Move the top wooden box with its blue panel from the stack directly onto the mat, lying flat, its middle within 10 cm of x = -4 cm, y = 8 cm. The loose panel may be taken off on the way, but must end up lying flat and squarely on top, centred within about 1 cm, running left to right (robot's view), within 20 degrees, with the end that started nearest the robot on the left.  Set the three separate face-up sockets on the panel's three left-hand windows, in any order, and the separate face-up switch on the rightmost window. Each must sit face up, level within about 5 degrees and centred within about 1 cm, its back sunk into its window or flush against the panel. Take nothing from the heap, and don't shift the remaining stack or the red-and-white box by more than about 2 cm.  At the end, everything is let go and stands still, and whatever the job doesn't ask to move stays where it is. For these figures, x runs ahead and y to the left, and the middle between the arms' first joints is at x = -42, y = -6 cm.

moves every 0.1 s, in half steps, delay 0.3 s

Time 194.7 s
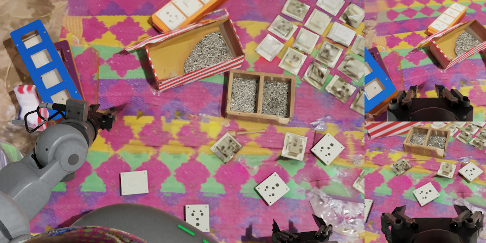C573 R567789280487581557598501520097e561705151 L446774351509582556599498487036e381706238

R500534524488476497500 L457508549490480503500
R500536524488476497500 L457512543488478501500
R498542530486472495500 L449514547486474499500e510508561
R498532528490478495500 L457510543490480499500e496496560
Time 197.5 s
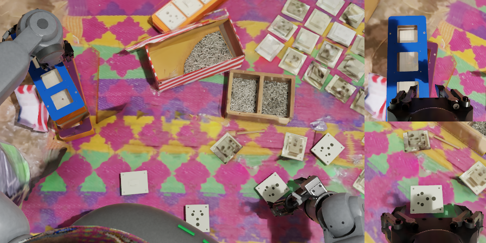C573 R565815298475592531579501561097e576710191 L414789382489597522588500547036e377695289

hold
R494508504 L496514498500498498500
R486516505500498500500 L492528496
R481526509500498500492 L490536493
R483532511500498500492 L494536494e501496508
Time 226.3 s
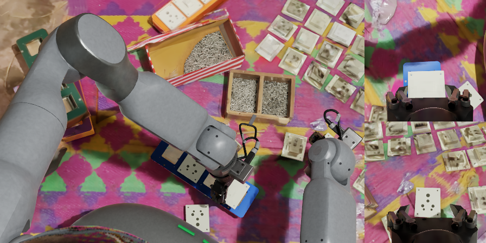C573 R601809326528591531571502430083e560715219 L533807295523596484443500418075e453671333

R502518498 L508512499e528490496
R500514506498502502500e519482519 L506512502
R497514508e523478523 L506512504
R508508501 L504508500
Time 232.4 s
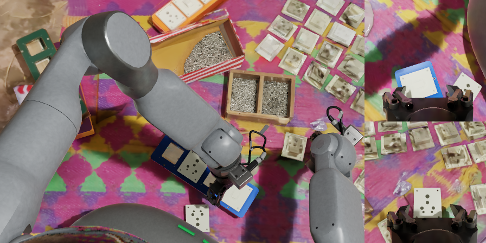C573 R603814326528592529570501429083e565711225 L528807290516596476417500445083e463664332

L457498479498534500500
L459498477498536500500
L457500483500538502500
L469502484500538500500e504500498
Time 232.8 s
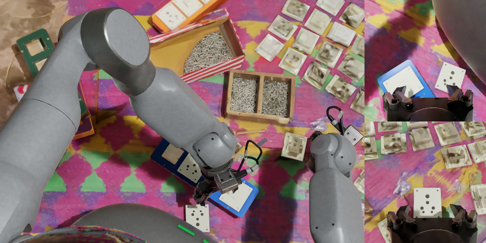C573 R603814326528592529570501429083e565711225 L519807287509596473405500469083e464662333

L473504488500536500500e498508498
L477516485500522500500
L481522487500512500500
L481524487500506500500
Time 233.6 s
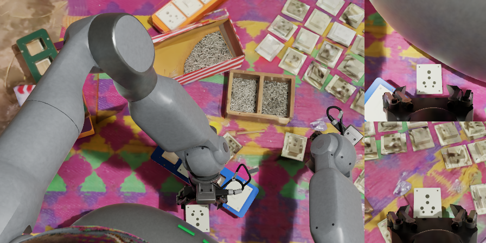C573 R603814326528592529570501429083e565711225 L509812282500596472400500499083e464664332

L500516500
L500516498
L498514496e484524497
L498508498e482518499
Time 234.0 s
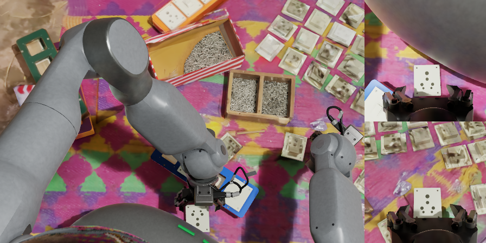C573 R603814326528592529570501429083e565711225 L508815281500596472400500498083e462668331

hold
L504500504
L502500504
hold
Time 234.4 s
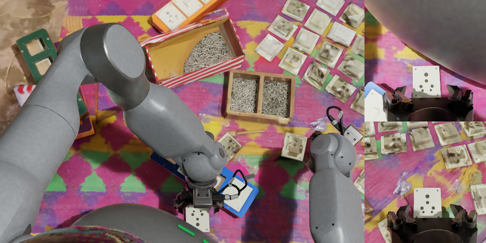C573 R603814326528592529570501429083e565711225 L508816280500596472400500499083e460671331

hold
hold
L496510496
L495520492
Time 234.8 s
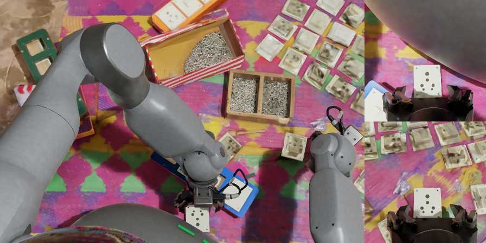C573 R603814326528592529570501429083e565711225 L508816281500596472400500499083e460671330

L495530488500500500495
L497534488500500500495
L499532490e489536487
L500526494e485534489
L502512496500498500460
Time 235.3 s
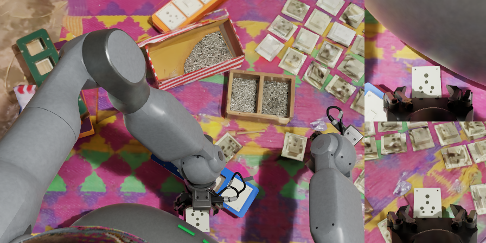C573 R603814326528592529570501429083e565711225 L507821279500596472400500498080e460675329

L502502500500498500460
L500500500500500500470
L500500498500500500475
L502486502500500500475e484500505
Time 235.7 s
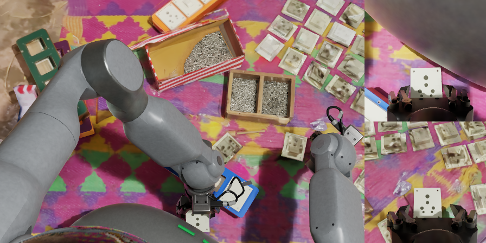C573 R603814326528592529570501429083e565711225 L507824278500596472400500498064e459679327

L504474504498500500475e479494511
L508462504
L508456503
L513454511
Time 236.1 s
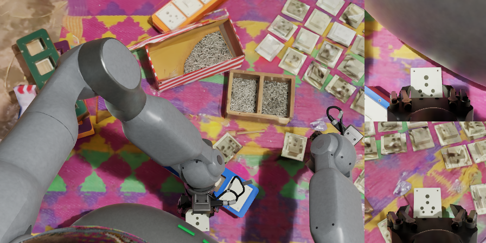C573 R603814326528592529570501429083e565711225 L507821279500596472400499498064e457677329

L515458517
L516464525500486498490
L514468527500474500490e459492513
L510468535500466500490e447496513
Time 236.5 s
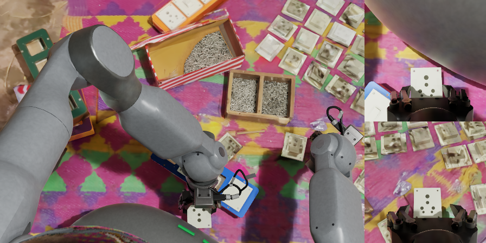C573 R603814326528592529570501429083e565711225 L509814282500596472400499498064e454674331

L514464539498462498490
L504474534500462498490
L500484530500462500490
L495490514498462500490
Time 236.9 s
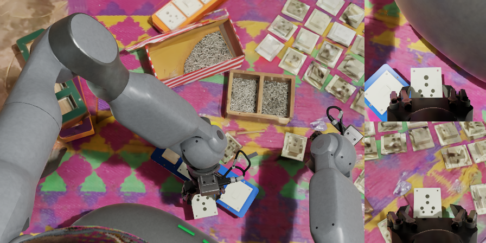C573 R603814326528592529570501429083e565711225 L511808289506596472403499475064e446672334

L493496512500460500490
L491498509498460500490
L491496509498462498490
L489498515500462498490
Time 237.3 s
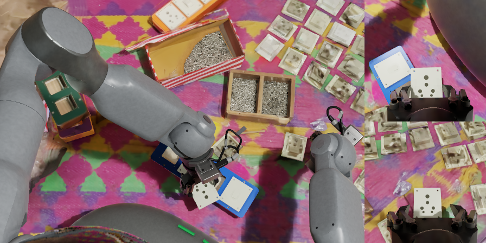C573 R603814326528592529570501429083e565711225 L511806295514596477414500449064e436672335

L487498513498462500490
L487498513498460500490
L489498517500460500490
L487498515500462500490
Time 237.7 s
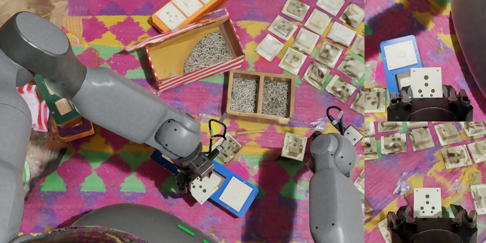C573 R603814326528592529570501429083e565711225 L509805298520596481432499427064e426675333

L489498515500462498490
L487498517500460498490
L485498515498460500490e471502490
L487498515498462500490e478498495
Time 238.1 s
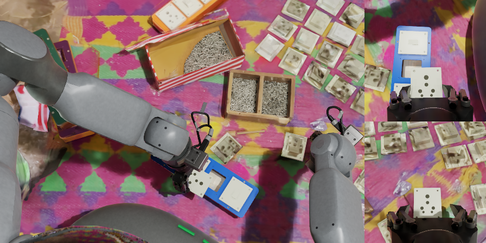C573 R603814326528592529570501429083e565711225 L506805304525596489459500409064e416678330

L489498519500464500490
L485500517500462500490
L487500517500460498490
L487500517500460498490e486498495
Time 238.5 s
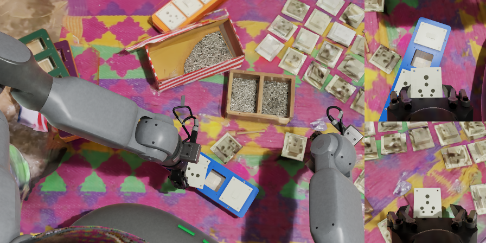C573 R603814326528592529570501429083e565711225 L503805308527596496486500401064e409680327

L489498517500462500490e494492504
L487496521500464500490
L487498519500462498490
L485500517500460500490
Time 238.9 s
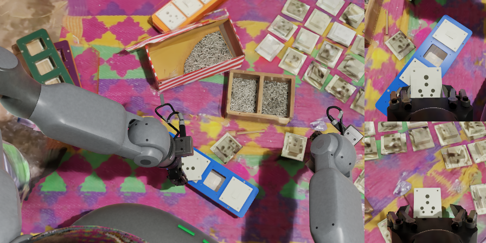C573 R603814326528592529570501429083e565711225 L501805312528596503511500401064e405681324

L489498515500460500490e500500500
L491498517500460498490e504496504
L489500519500464500490
L489500513500462500490
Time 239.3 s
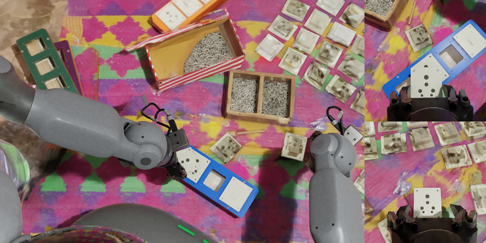C573 R603814326528592529570501429083e565711225 L498805316526596511540500408064e403683322

L493500514500460500490
L498500506498462498490
L500500506500462498490
L491504511500464500490
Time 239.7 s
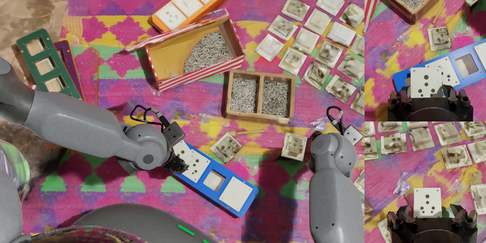C573 R603814326528592529570501429083e565711225 L495805321521596519566500425064e403684321

L491506511500470500490
L493504514500482500490
L498508506500494500490
L498512506
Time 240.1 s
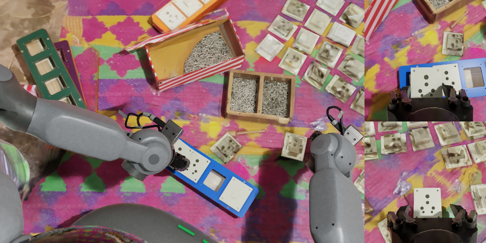C573 R603814326528592529570501429083e565711225 L493806323517596523581500441064e403687319

L496514506
L494514506
L496514506
L496512504
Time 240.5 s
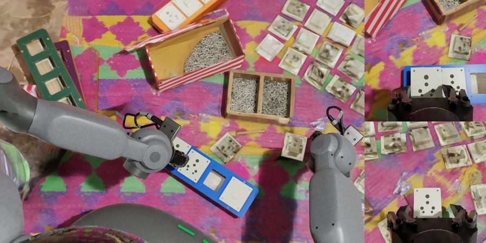C573 R603814326528592529570501429083e565711225 L492808325516596523582500443064e403688319

L498506502
hold
hold
hold
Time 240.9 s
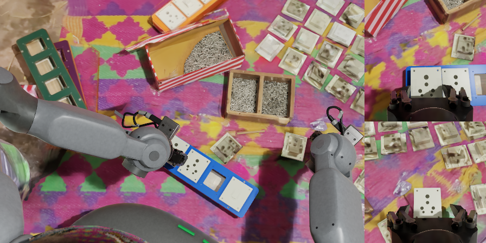C573 R603814326528592529570501429083e565711225 L492809326516596523583500444064e403688319

L500506498
L502512498
L500514498
L500514498
L498508500
hold
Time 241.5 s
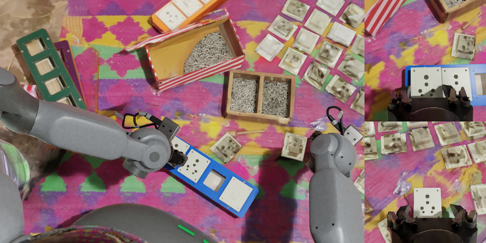C573 R603814326528592529570501429083e565711225 L492811325516596523582500443064e403689318

hold
hold
L500504500
L500506502
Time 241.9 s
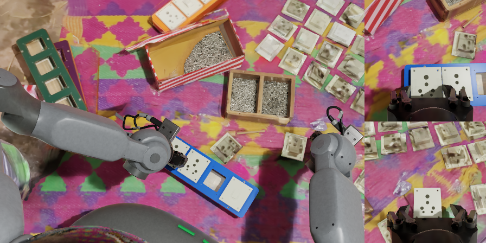C573 R603814326528592529570501429083e565711225 L492812325516596523583500444064e404689318

L500510500
L500512500
L500510498500500500514
L500504500500500500506
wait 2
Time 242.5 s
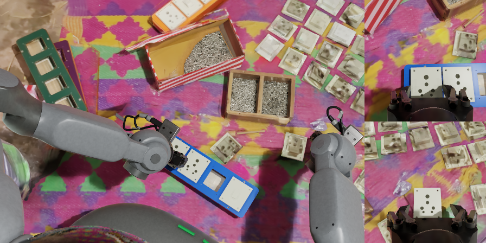C573 R603814326528592529570501429083e565711225 L492814325516596523583500444064e404690318

hold
hold
R498510500 L500484498
R494520502 L500470498
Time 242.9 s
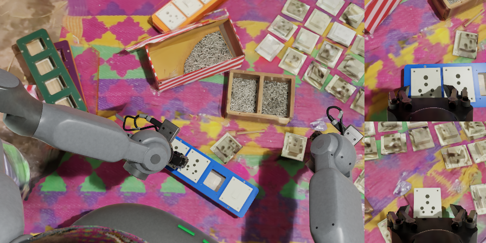C573 R603814326528592529570501429083e564710225 L492814325516596523583500444070e404690318

R498530504 L487454515
R503534508e500482536 L474446532
R506524504e506482528 L476460531
R508516499 L476474531
R504514500 L464478538
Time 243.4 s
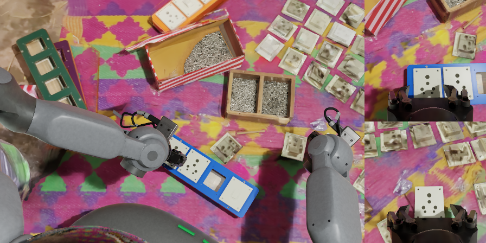C573 R602819328527592529570502428083e564710228 L488807328516596523583500444070e400686319

R504512504 L453476553
R502506502500500500460 L467480542e466478492
R502502500500500500460 L476484529e474486492
R502500500500500500465e512490505 L485492515
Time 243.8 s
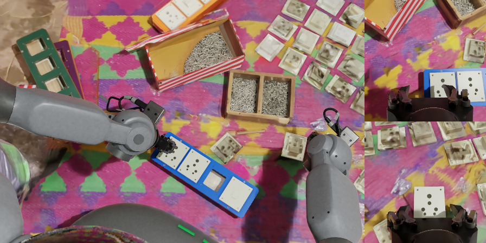C573 R604822328528592529570501429083e564707232 L481803336516596523582500443070e394680320

R502500500500500500476e514488505 L494496506
R506482496498498498476
R508464495498500498476
R496440500502498500490
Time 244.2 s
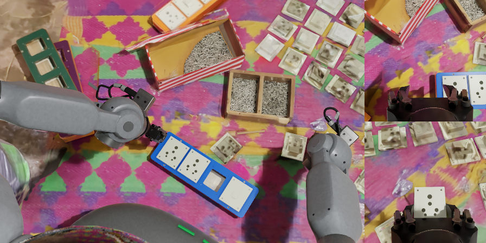C573 R603822329527592529570502429064e565707232 L478801339516596523583500444070e390677319

R486428501
R486424501502496502490e549486457
R490452505e541480481
R472470496502494498490
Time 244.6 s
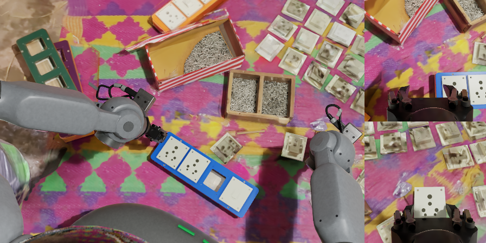C573 R603812327528592528571500429064e569706227 L478801339516596523583500443070e390677319

R443480480500492500490
R423478479500492502490
R421486481500492502490
R417496481500494502490e509500481
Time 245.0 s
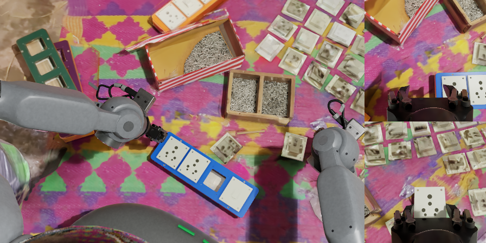C573 R597803326528591530573500431064e574706221 L478801339516596523583500443070e390677319

R417504477500494502490e509498485
R441504480498494502490
R439506478498494502490
R429504475
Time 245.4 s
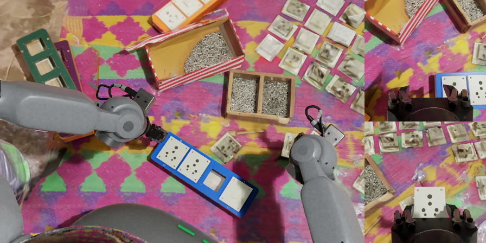C573 R584801323527591531575501434064e574707216 L478801339516596523583500443070e390677319

R412508472498494504490
R429506481500494504490
R431504484500494504490
R425504475e496504496
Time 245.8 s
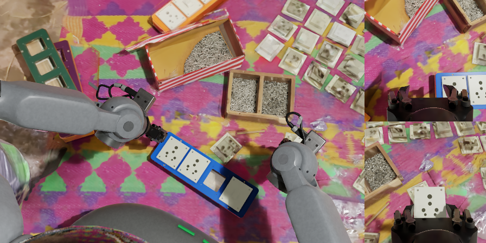C573 R572802319526591532577500436064e573709213 L478801339516596523583500443070e390677319

R410506472498494502490e490508495
R429506479498492502490
R427508479498494504490
R425504475498496502490
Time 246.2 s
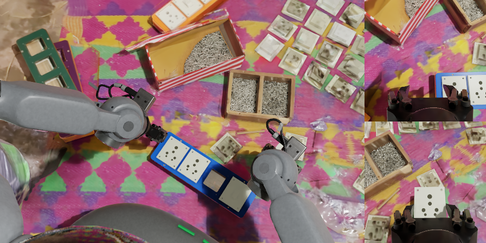C573 R561801316526591533578500438064e571711211 L478801339516596523583500443070e390677319

R406506472498492504490
R425506479498494504490
R431506480498496504490
R423506475498494502490
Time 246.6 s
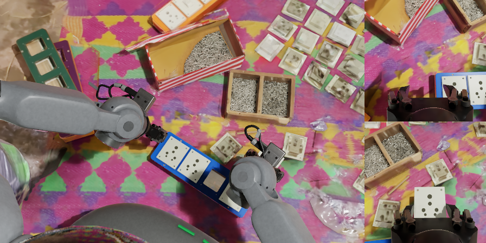C573 R550801313525591533580500440064e568713211 L478801339516596523583500443070e390677319

R406506470498492504490
R425506475498494504490
R435508478498494504490
R439510478498494502490
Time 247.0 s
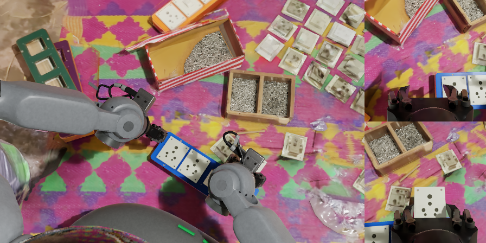C573 R539802310524591534581500442064e564716210 L478801339516596523583500443070e390677319

R433512476498494504490
R441510478498496504490
R453508481
R459506483
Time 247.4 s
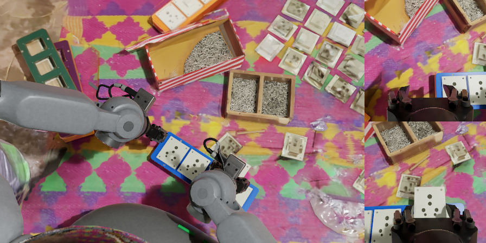C573 R528802307523591535583501444064e560718210 L478801339516596523583500443070e390677319

R467512484
R475516486
R479520487
R479522487
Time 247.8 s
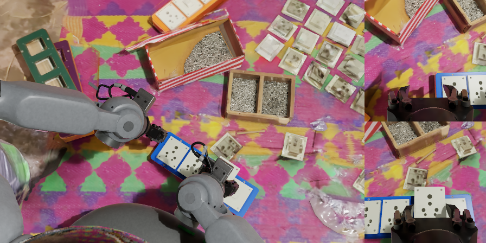C573 R524803306523591535583501444064e558719210 L478801339516596523583500443070e390677319

R479522485
R479520485
R485514487
R485510487
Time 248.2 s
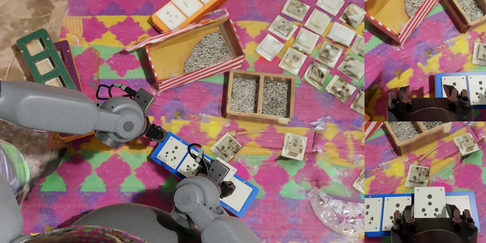C573 R522805306522591535583501444064e556719210 L478801339516596523583500443070e390677319

R487508487
R487508489
R487508489
R487506489
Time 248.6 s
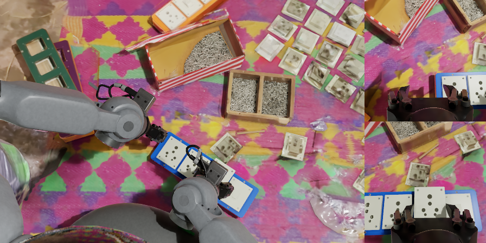C573 R522806306522591535583501444064e556719210 L478801339516596523583500443070e390677319

R492504494
R496502496
hold
hold
hold
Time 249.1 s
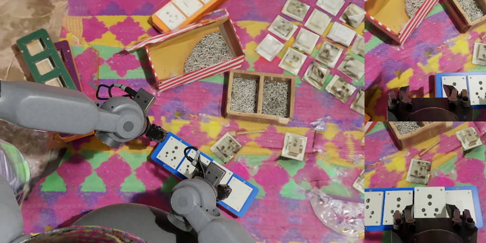C573 R520807304521592534583501445064e556719210 L478801339516596523583500443070e390677319

hold
R500504500
R500510500
R500514500
R500514498
R498508498
R498504498
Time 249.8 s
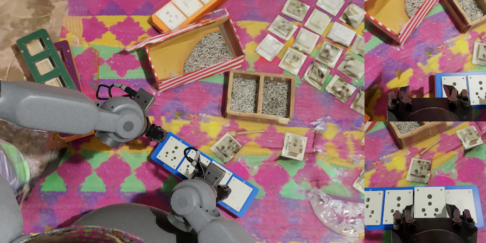C573 R520808304521592534583501445064e556720210 L478801339516596523583500443070e390677319

hold
hold
hold
hold
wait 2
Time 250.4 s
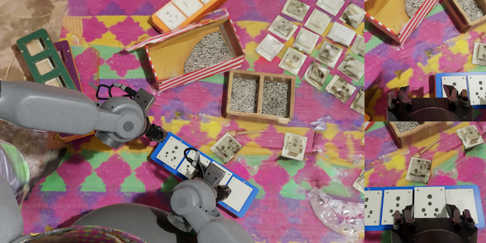C573 R520809304521592534583501445064e555720211 L478801339516596523583500443070e390677319

R500504500
R500508500
R500510498
R500512498
R500508500500498500514
R500504500500498500506
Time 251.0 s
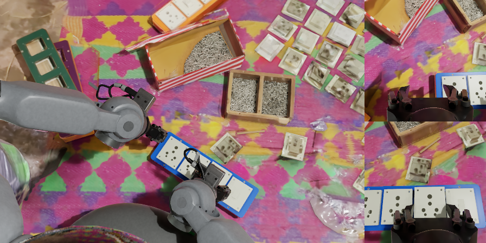C573 R520811304521592534583501445064e555720211 L478801339516596523583500443070e390677319

hold
hold
hold
hold
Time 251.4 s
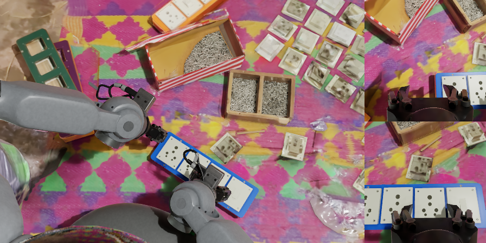C573 R519811304521592534584501445070e555720210 L478801339516596523583500443070e390677319

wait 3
R502482498
R502466498
R491434489
R483410481
R477422483
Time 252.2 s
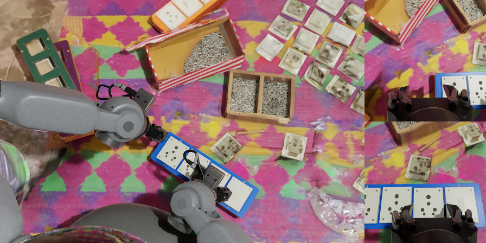C573 R520809303521592534584500446070e556720210 L478801339516596523583500443070e390677319

R481446487
R491474491
R496490498
hold
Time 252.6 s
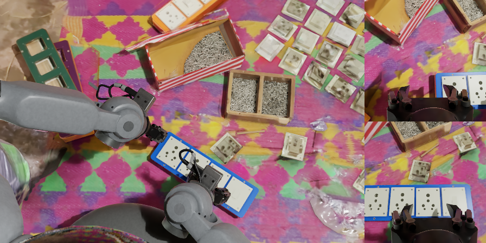C573 R517795300521592534584501446070e558719208 L478801339516596523583500443070e390677319

hold
hold
hold
hold
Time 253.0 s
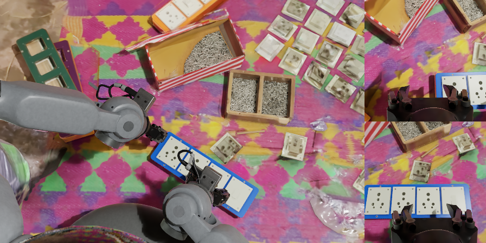C573 R517794300521592534584501446070e558719207 L478801339516596523583500443070e390677319

hold
hold
hold
hold
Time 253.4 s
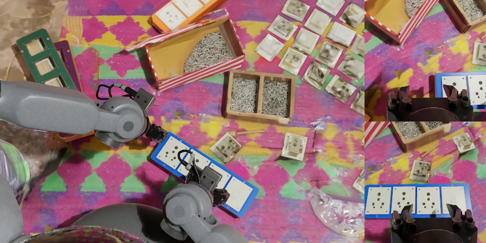C573 R517794300521592534584501445070e558719207 L478801339516596523583500443070e390677319

hold
hold
hold
hold
